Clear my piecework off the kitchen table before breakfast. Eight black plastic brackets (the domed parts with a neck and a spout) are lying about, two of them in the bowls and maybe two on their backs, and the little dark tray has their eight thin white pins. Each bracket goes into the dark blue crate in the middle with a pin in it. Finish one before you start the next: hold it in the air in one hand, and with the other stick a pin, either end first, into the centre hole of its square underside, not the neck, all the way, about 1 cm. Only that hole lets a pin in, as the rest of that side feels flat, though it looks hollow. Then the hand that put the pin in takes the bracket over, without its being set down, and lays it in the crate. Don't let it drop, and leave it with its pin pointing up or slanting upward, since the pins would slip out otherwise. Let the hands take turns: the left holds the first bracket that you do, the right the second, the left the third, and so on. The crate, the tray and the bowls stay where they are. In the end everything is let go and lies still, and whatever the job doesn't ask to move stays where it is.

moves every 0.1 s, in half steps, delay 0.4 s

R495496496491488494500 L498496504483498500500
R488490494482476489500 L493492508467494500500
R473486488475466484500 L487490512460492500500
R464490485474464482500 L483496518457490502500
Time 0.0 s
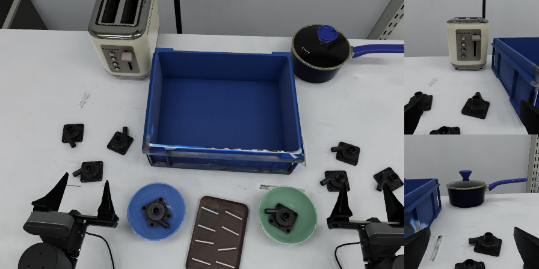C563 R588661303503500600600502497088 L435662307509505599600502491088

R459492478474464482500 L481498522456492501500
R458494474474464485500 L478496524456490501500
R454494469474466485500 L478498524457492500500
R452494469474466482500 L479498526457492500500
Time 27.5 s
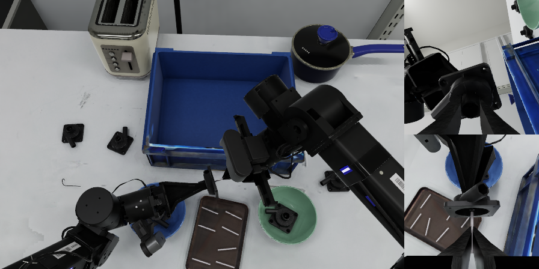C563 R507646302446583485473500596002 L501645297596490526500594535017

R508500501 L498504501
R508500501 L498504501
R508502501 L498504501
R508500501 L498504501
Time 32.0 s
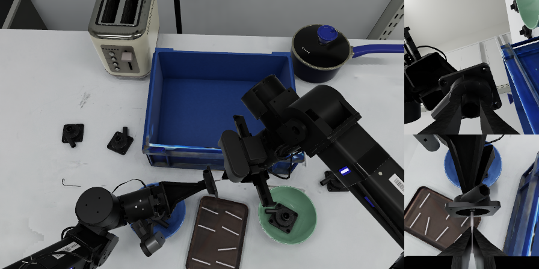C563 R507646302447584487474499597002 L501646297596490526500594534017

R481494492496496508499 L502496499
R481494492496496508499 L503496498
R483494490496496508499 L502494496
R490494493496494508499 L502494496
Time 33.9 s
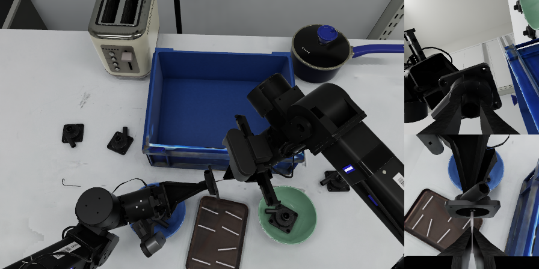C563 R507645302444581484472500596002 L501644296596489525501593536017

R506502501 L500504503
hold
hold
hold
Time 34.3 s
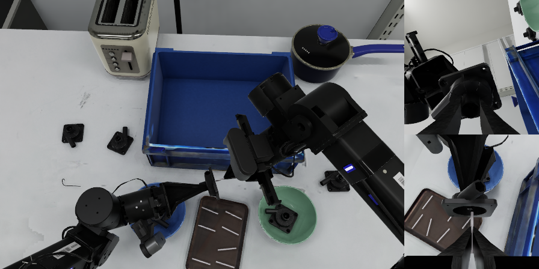C563 R508645302444581484472500596002 L501644296597489524502593536017

hold
hold
R508498501 L500500500483502498490
R516498505 L500500500468504494490
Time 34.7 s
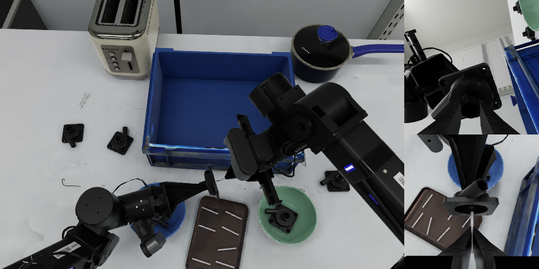C563 R508645302445582484472500596002 L501645296596490525501593535017

R512498503 L502500499474504495490
R507496500499500506499 L502500499471504492490
R503494498497500510499 L502498499466506491490
R500490497496502521499 L502496499459508488490
R496488495494504532499 L502498499456508491490
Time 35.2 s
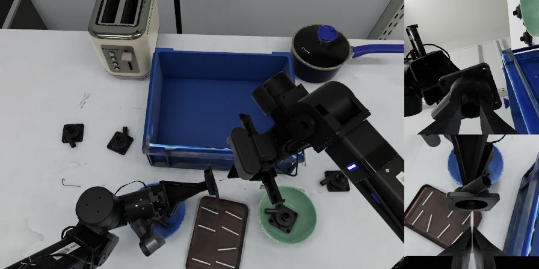C563 R510645303445582484472500596002 L501645297596491525503597525017

R494484495493506538499 L502498499454508489490
R490482497493506538499 L502500499454506489490
R490482497493506538499 L502500499454506489490
R490484497493506538499 L502498499457508490490
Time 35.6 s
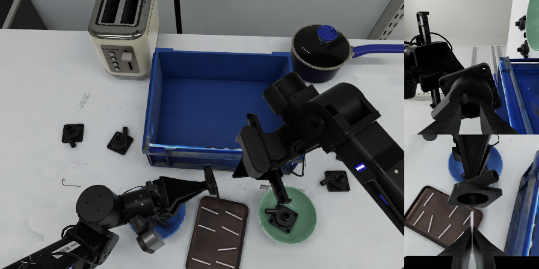C563 R512645303439578484474500597002 L501645298597491524508600503017

R490484497494504529499 L502498499456508491490
R490484500496502521499 L500498497454508489490
R493490500498502511499 L500498497454506489490
R494492499499500506499 L502498499454506489490
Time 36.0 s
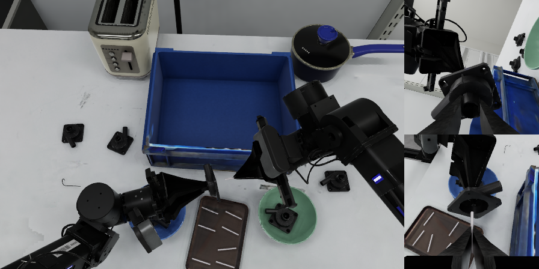C563 R512643302423562484479499598002 L501646299597492524514596475017

R497494500 L502496499457508490490
R497494500 L502496499457508490490
R497494500 L500494497457508490490
R497496500 L500494497457506490490
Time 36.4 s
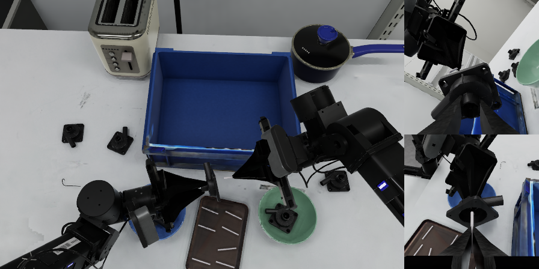C563 R512641302417554484481499598002 L501647299597493523518586452017

L502496499456506488490
L502496499456506488490
L500494497459508488490
L500492497459508488490
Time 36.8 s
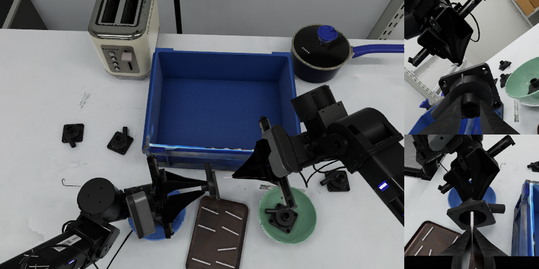C563 R512641302417553484480499598002 L501648300597494521520566427017

L502494499459508488490
L502494499457506490490
L502492499457506490490
L500492497457506490490
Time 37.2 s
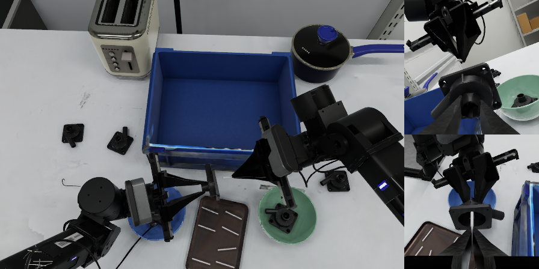C563 R511640302417553484480499598002 L501649300598493520521541411017

L499494498470506490490
L500494500482504493490
L500494497492504496490
L500494497
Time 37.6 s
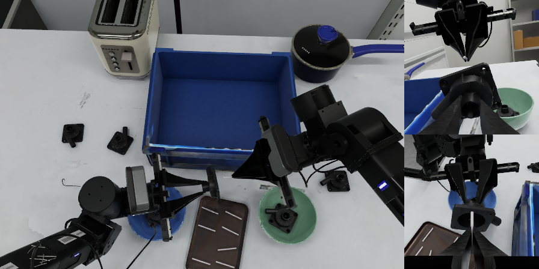C563 R511640302417553484480499598002 L502650300598493519520513403017

L500494497
L500494497
L499494498
L500496500
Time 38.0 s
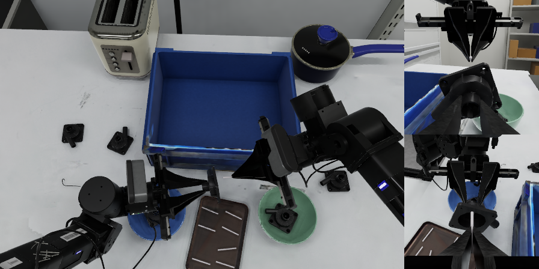C563 R511640302417553484480499598002 L502651300598492519519500402017

hold
hold
hold
hold
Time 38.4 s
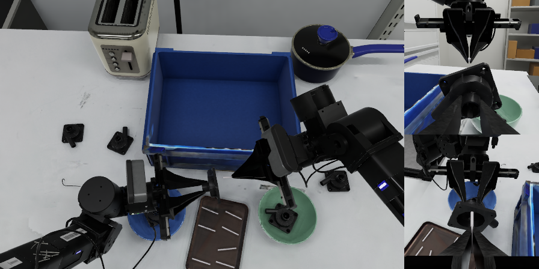C563 R511640302417553484480499598002 L502650300598492518518500402017

R503506498503502490499 L500500500543496508490
R506512498503502480499 L500500500588492514490
R510520497504504472499 L500500500613490518490
R513526498504504469499 L500502500619490518490
R512522499502504479499 L500502500577492512490
R507520500503502480499 L502502499571494512490
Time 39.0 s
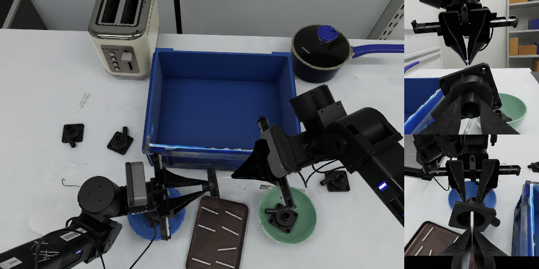C563 R511640302418555484480499598002 L502649300598491518519516403017

R503520498503502478499 L500504500582492513490
R503518498503502480499 L500506500574492512490
R502516499503504478499 L500504500582492513490
R500514500504504472499 L501504502599490516490
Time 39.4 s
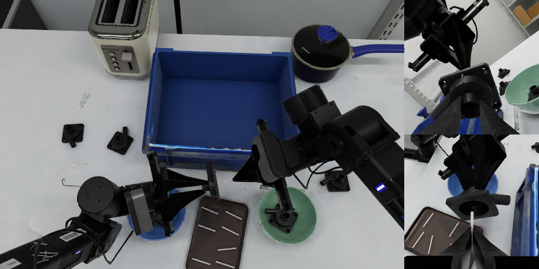C563 R512644301426566487481499598002 L502647300598489516519571432017

R499512498504504475499 L501504502614488519490
R502510499502504479499 L500504500619488518490
R503506500500504487499 L498504501575492514490
R504506502500502493499 L498504501532496506490
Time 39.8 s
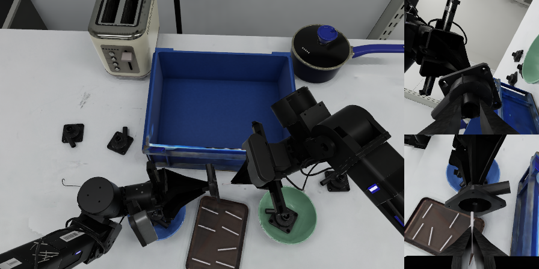C563 R511646300435575488481499598002 L502646298598489515515596477017

R507506502 L501506502507498502490
R506504501 L501506502
R506504501 L500504500
R506504501
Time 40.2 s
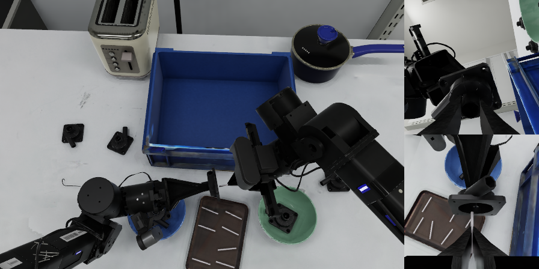C563 R510647300442581490482499598002 L502645296599489513506593535017

R504502502 L500504500
L501504502
hold
hold
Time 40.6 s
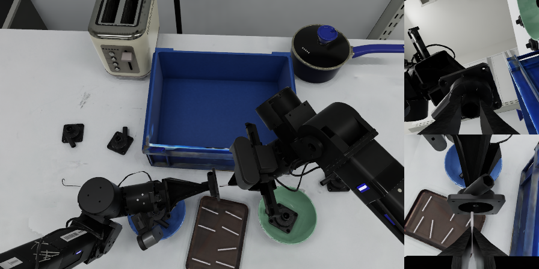C563 R510647300443581490482500598002 L502645296599489513505593538017

hold
hold
R496496505
R493494508
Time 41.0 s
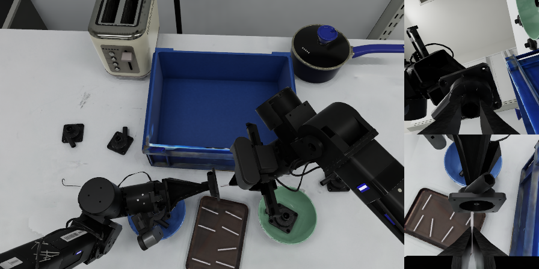C563 R510647300443582490483500598002 L502646296599490514505593537017

R494496505
R496500501
hold
hold
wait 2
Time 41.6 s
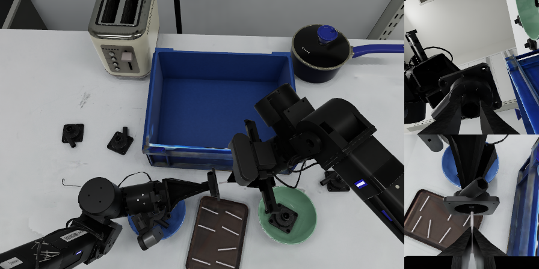C563 R509647301443582490483500599002 L502646296599490514505593537017

hold
hold
hold
R500498500
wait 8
R493500498
R488500497
R486500498
R483500498
R480500497
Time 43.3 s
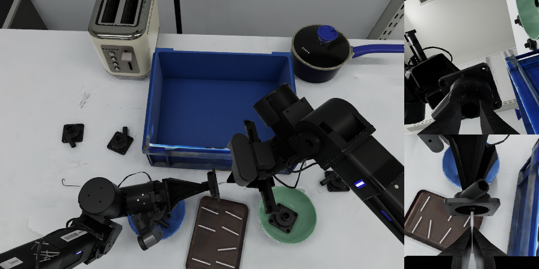C563 R509647301443582490483500598002 L502646296599490514505593537017

R476498495 L500498497
R478498494499496506499 L500496497
R479496496499496508499 L502494496
R481496494499496508499 L502494496
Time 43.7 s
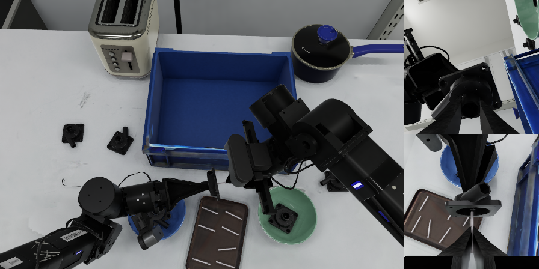C563 R509647301445583491484500599002 L502647297598490514504593536017

R480496493499496508499 L500496497
R481496494499496508499 L500496497
R479496496499496508499 L500496497
R481496494499496508499 L500496497
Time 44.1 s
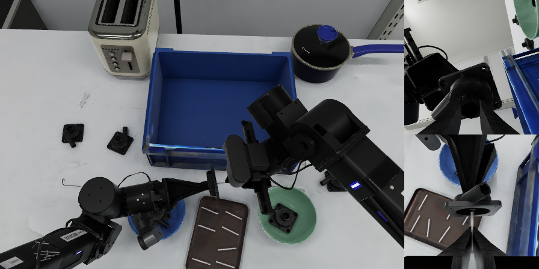C563 R508647301446584492485499599002 L502647297598490515504593536017

R481496494499496508499 L500496497
R481496494499496508499 L502496499
R481496494499496508499
R481496494499496508499
R481498494499496508499
R482498496499496508499
R482496496499496508499
R488496497499496508499
R493496498499496508499
R499496498499496508499
R500498500499496506499
R504498502
R507500502
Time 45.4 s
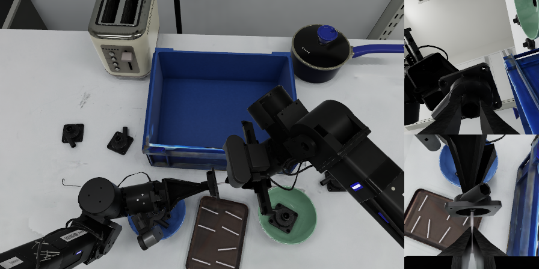C563 R508647301446584492485499599002 L502646297598490514504593536017

R507502502 L498504501
R506502501 L497506500
R507502502 L497508502
R507502502 L497508502
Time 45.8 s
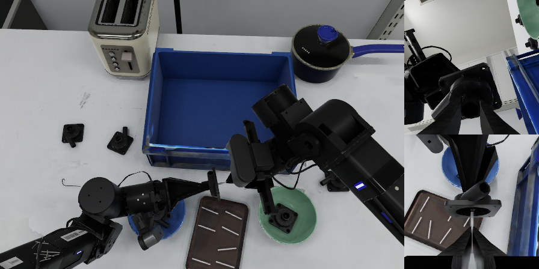C563 R509646301444582491483499599002 L502646296598489514505593537017

R507502502 L498508504
R508502504 L500508503
R507502502 L498506501
R504502502 L498504501
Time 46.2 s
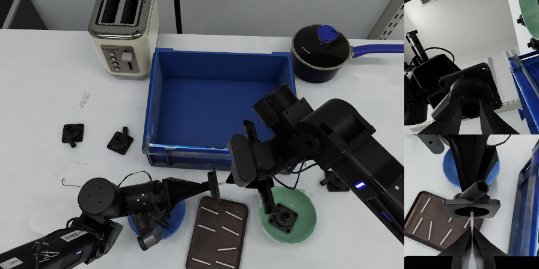C563 R509646301443582490483500598002 L502645296599489513506592538017

hold
hold
hold
hold
R499496496
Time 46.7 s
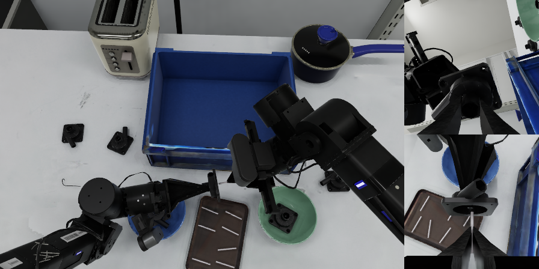C563 R509647301444582491483499599002 L502646296599490513505593537017

R498494494
R496496495
R498496497
hold
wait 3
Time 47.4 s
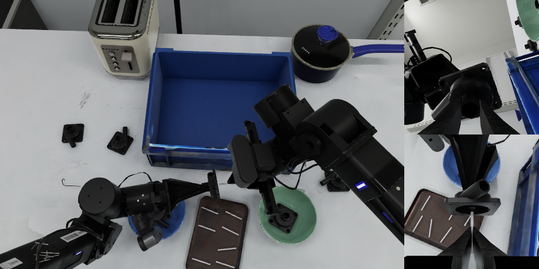C563 R509646301444582491483499598002 L502646296599490513505593537017

hold
hold
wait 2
R498500501
R498500501
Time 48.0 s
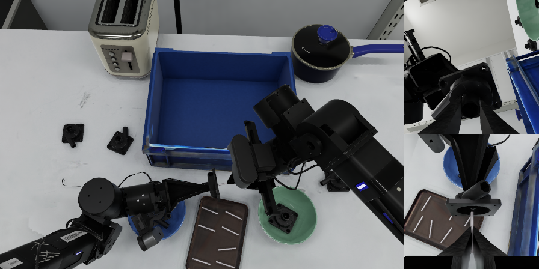C563 R509646301444582491483499599002 L502646296599490513505593537017

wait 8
R494500502
R488500501
R487500500
R485500496
R484500495
R481500494498498504499
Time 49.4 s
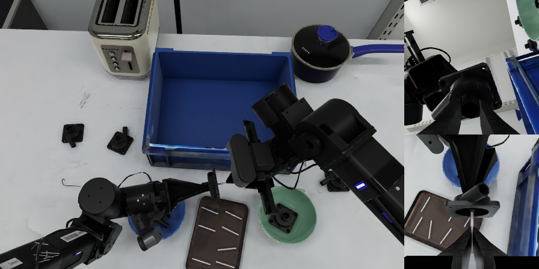C563 R509646301444582491483499599002 L502646296599490514505593537017

R481498494498496507499
R482496493498496507499 L502496499
R481496492498496507499 L502496499
R481496492498496507499 L502496496
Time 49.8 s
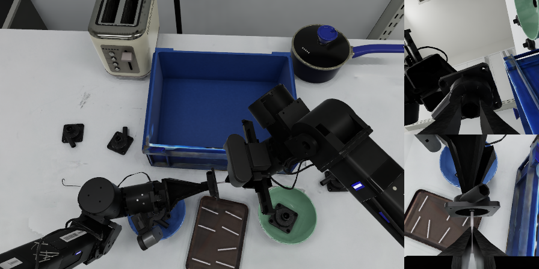C563 R508646301446584493485499599002 L502647297598490514504593536017

R481496492497494510499 L502496499
R482496493497494510499 L502496499
R482496493497494510499 L502496499
R482496493497494510499 L502496499
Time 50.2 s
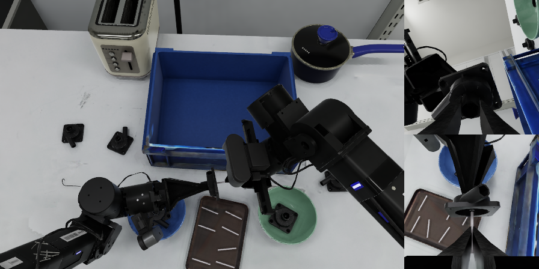C563 R508647301446584493485499599002 L502647297598490514504593536017

R482496493497496510499
R482496493497496510499
R482496493496496508499 L502496499
R482496493496496508499
R482496493496496508499 L502496499
R488494494497496510499 L502496499
R495494494497496510499
R501494494496496508499 L502496499
R502494496498496507499
R506496498
R509498498
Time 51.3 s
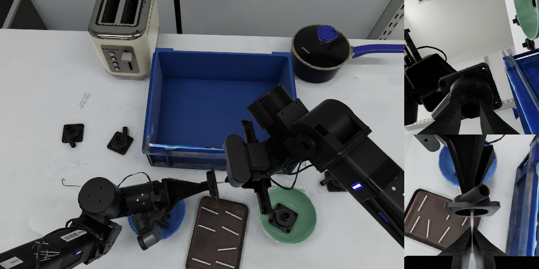C563 R508647301446584493485499599002 L502647297598490514504593536017

R509500498
R507500500 L498504501
R507500500 L498504501
R507500500 L498504501
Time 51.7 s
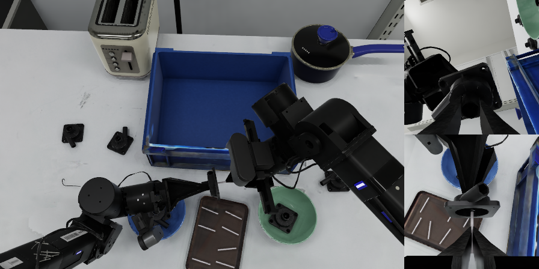C563 R509646301444582491484499599002 L502646296598489514505593537017

R507502500 L498504501
R507502500 L498504501
R506502501 L498504501
R507500502 L498504501
R506500501 L498504501
R506500501 L498504501
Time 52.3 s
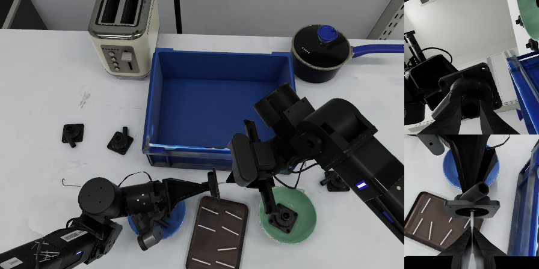C563 R509646301442581490483500599002 L502646296599489513505593537017

hold
hold
hold
hold
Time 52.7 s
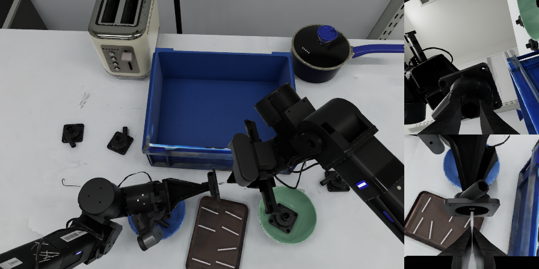C563 R509646301443581490483500599002 L502646296599489513505593537017

hold
hold
R508500501 L500500500483502498490
R517498502 L500500500468502494490
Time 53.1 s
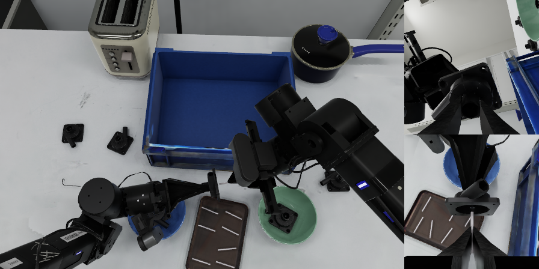C563 R510646301443582490483500599002 L502646296599489513505593537017

R513500500 L500500500475502496490
R507500500498498504499 L502498499472504496490
R503498498498498507499 L502498499465504494490
R500492497494496519499 L502498499457504492490
R494488499494496529499 L502498499456504491490
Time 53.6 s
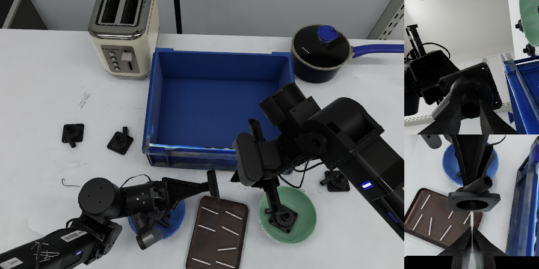C563 R511645301443582491483499599002 L502646296598490514506596528017

R489486498494496535499 L500498500456504491490
R487484500495496536499 L500496500456504491490
R486484498493494538499 L500496497455506494490
R487486500493494538499 L500496497457506492490
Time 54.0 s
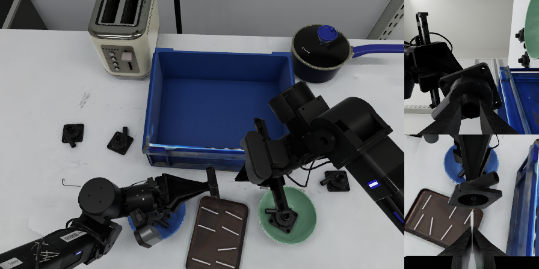C563 R513645302438578490483500599002 L502646297598489515510599504017

R489488498496496528499 L502498499454506492490
R490490497499496518499 L502498499454506492490
R492492496498498511499 L500496497456504491490
R495496496498498507499 L500496497457504492490
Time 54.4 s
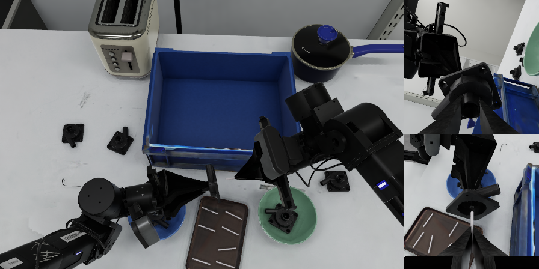C563 R513642302423563486482500598002 L502646298598489516515596476017

R496498498 L502496499457504492490
L502498499454506492490
L502498499454506492490
L502496499457506492490
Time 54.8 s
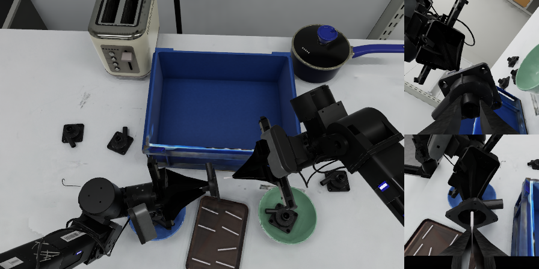C563 R512641302418555484481499598002 L502647299598489517518584449017

L500494497457506492490
L500496497457504492490
L500496497456504491490
L502498499456504491490
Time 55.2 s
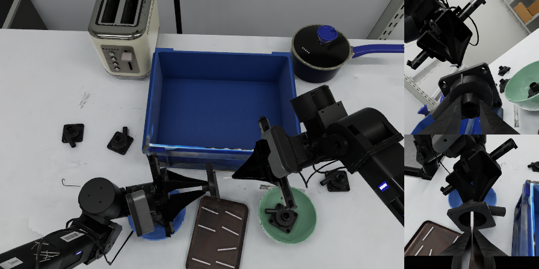C563 R511640302417553484480499598002 L502648300598490518520566427017

L502496499457506492490
L502496499457506492490
L500496497457506492490
L500496497457504492490
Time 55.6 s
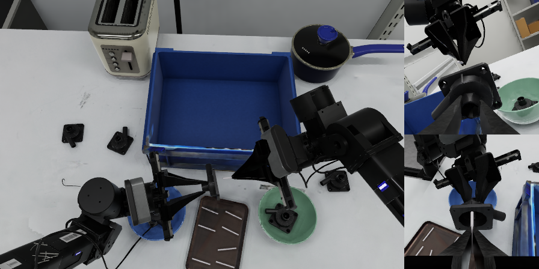C563 R511640302417553484480499598002 L502649300598491519521542412017

L500496497468504494490
L502498499479504496490
L502498499490502497490
L500494497
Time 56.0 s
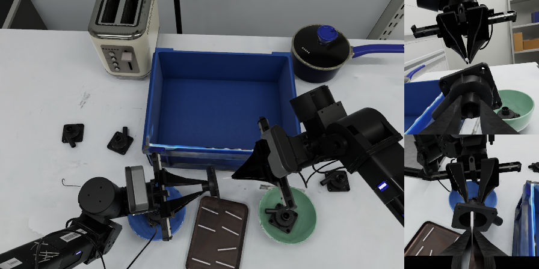C563 R511640302417553484480499598002 L502650300598491519520514403017

L500492497
L500494497
L502496499
L502496499
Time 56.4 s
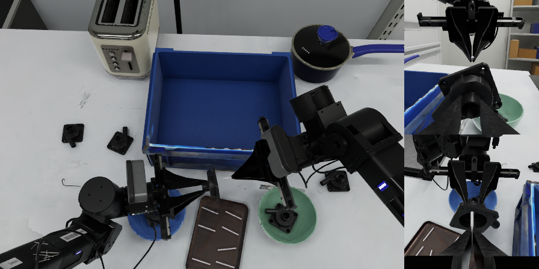C563 R511640302417553484480499598002 L502651300598492519519499402017

hold
hold
R503506500503500488499 L500498500546496508490
R507512500505500474499 L500498500591492514490
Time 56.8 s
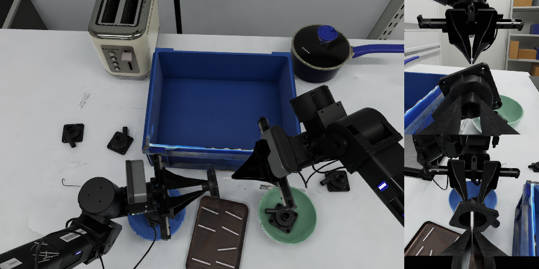C563 R511640302417553484480499598002 L502650300598492519519500402017

R509518498506502465499 L500500500614490519490
R513522498508502464499 L500502500617490520490
R510518500505500476499 L500502500577494512490
R507516500505500476499 L500504500574494512490
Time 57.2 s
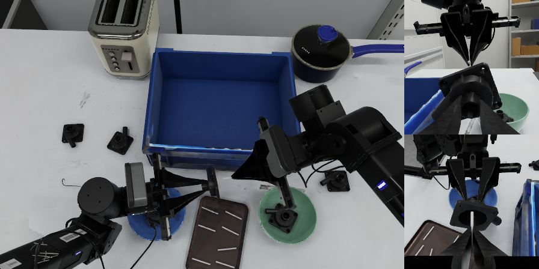C563 R511641302419556484480500598002 L502649300598491519520517404017

R502516499505500474499 L500504497588492514490
R500512497506502478499 L500502497572494513490
R502510499505502474499 L500502500581492514490
R498508501507502470499 L500506500598490517490
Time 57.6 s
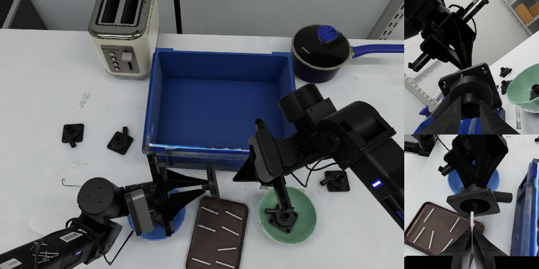C563 R512644301430570486480500598002 L502647300598489518520571433017

R499508498506502471499 L500506500613488520490
R500506497505502476499 L500504500618488521490
R503504500502502486499 L501506502575492514490
R504502502501502492499 L500506503530496507490
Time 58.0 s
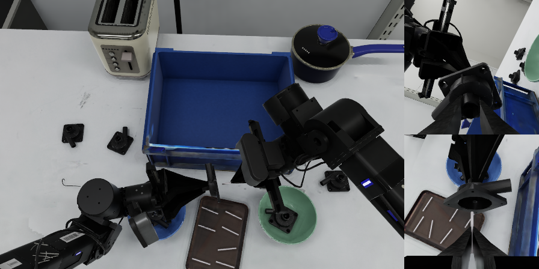C563 R511646301441580488480499598002 L502645298598488516515597480017

R504502502 L500504503507498502490
R504500502 L500504500
L500504500
L501504502
